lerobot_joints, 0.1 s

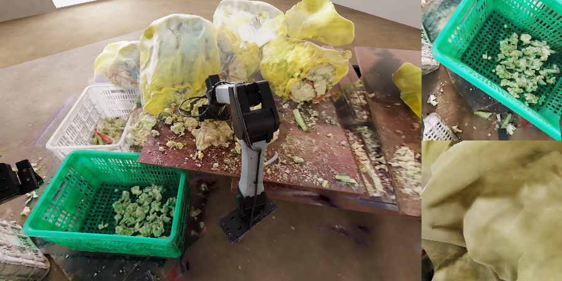R joints -17 108 73 -31 -2 8, 418 -353 397, 41 -9 -91, -40 -91 -9, 82. L joints 12 78 97 -84 6 12, 278 269 634, 44 -2 -90, -3 -100 1, 98. Camera -111 7 1042, 52 -35 -78, -55 -83 1
{"right_j1.pos": -17.4, "right_j2.pos": 107.8, "right_j3.pos": 73.0, "right_j4.pos": -31.0, "right_j5.pos": -2.4, "right_j6.pos": 8.2, "right_grip.pos": 84, "left_j1.pos": 12.0, "left_j2.pos": 77.7, "left_j3.pos": 97.2, "left_j4.pos": -83.8, "left_j5.pos": 6.5, "left_j6.pos": 12.3, "left_grip.pos": 100}

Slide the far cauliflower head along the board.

{"right_j1.pos": -7.5, "right_j2.pos": 109.5, "right_j3.pos": 75.2, "right_j4.pos": -32.7, "right_j5.pos": 10.7, "right_j6.pos": 40.1, "right_grip.pos": 45, "left_j1.pos": 12.0, "left_j2.pos": 77.7, "left_j3.pos": 97.2, "left_j4.pos": -83.8, "left_j5.pos": 6.5, "left_j6.pos": 12.3, "left_grip.pos": 100}
